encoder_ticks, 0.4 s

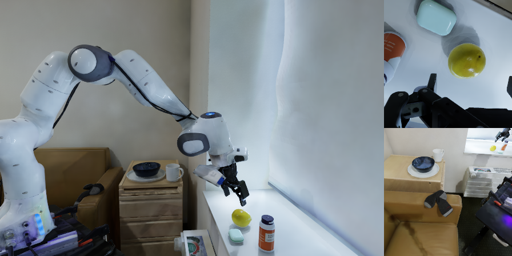R joints -47 33 0 -107 20 158 -43, 498 -517 112, 32 -14 -94, 39 92 0, 88. Camera -213 -853 482, 79 60 -13, 61 -79 1
1513,2429,2053,835,2275,3844,1564,88

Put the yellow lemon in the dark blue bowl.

1515,2445,2050,857,2273,3833,1566,89
